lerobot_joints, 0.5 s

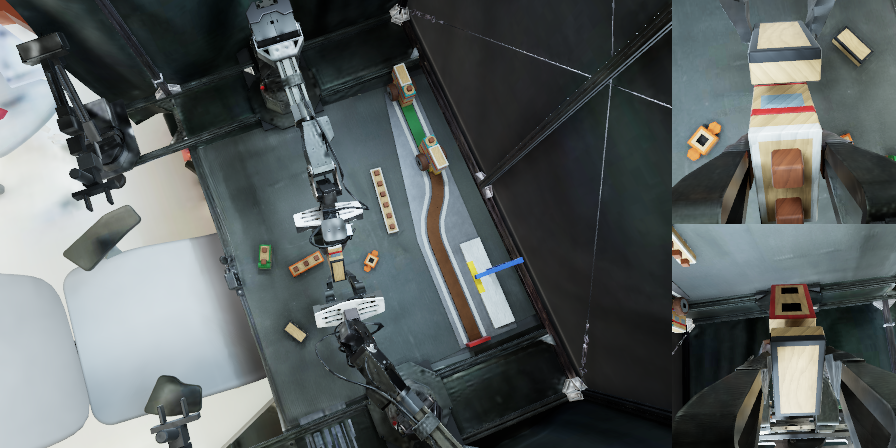R joints 20 -29 39 -32 39 -131, -57 -110 244, 8 74 -66, -99 15 5, 31. L joints -2 4 5 -9 40 9, -45 -41 227, -14 -65 -74, -99 15 6, 31. Camera -107 -197 1349, 8 18 -98, 93 -37 1
{"right_j1.pos": 20.5, "right_j2.pos": -29.2, "right_j3.pos": 38.6, "right_j4.pos": -32.3, "right_j5.pos": 38.9, "right_j6.pos": -131.0, "right_grip.pos": 49, "left_j1.pos": -2.3, "left_j2.pos": 3.6, "left_j3.pos": 4.9, "left_j4.pos": -9.4, "left_j5.pos": 40.2, "left_j6.pos": 9.0, "left_grip.pos": 50}

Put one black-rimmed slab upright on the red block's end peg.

{"right_j1.pos": 19.7, "right_j2.pos": -28.3, "right_j3.pos": 38.5, "right_j4.pos": -32.4, "right_j5.pos": 38.0, "right_j6.pos": -131.2, "right_grip.pos": 0, "left_j1.pos": -2.3, "left_j2.pos": 3.6, "left_j3.pos": 5.0, "left_j4.pos": -9.4, "left_j5.pos": 40.3, "left_j6.pos": 9.0, "left_grip.pos": 0}
